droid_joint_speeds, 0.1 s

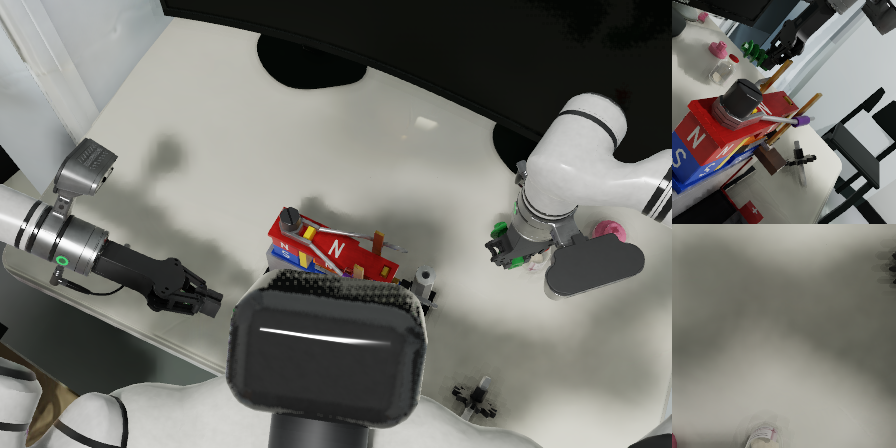R joints 56 76 -132 -95 -108 -86 37, 335 -205 130, 9 -5 -99, -39 92 -8, 19. L joints -15 -79 109 59 53 97 -110, 205 159 189, -18 -91 -37, -74 -12 66, 12. Camera -44 -20 981, 42 5 -91, 13 -99 0

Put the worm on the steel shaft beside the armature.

[-0.10, -0.19, -0.01, -0.78, 0.28, -0.04, -1.05, 1.00, 0.00, 0.00, 0.00, 0.00, 0.00, 0.00, 0.00, 0.80]
